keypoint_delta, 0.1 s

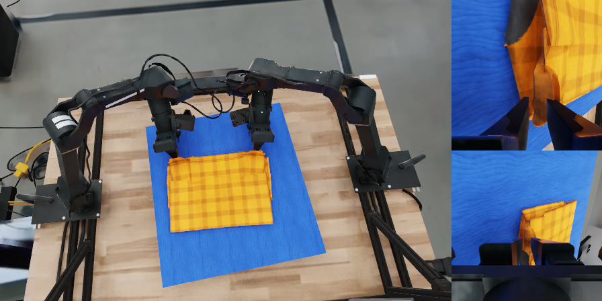R 78 831 350, -8 75 -66, 4 -66 -75, 12. L -166 830 326, 18 74 -64, 8 -66 -75, 12. Camera 966, -2 92 38, 100 2 0

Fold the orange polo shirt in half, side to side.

R500500500500492491500508509 L500500500499508509501492491
